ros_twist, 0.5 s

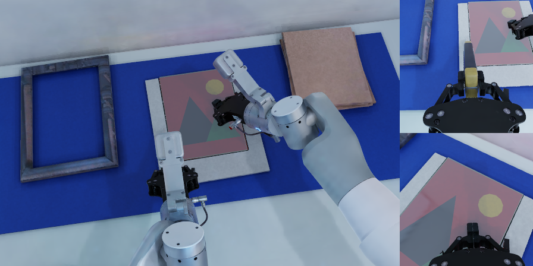R 666 -11 23, 59 46 -66, 62 -78 1, 0. L 482 98 118, 81 7 -59, 8 -100 0, 19. Camera 88 77 1013, 46 -4 -89, -8 -100 0

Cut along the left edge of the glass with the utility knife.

right_twist: {linear: {x: 0.000, y: 0.000, z: 0.000}, angular: {x: 0.00, y: 0.00, z: 0.00}}
right_gripper: {position: 0.001}
left_twist: {linear: {x: -0.052, y: -0.005, z: -0.004}, angular: {x: 0.01, y: -0.02, z: 0.00}}
left_gripper: {position: 0.000}
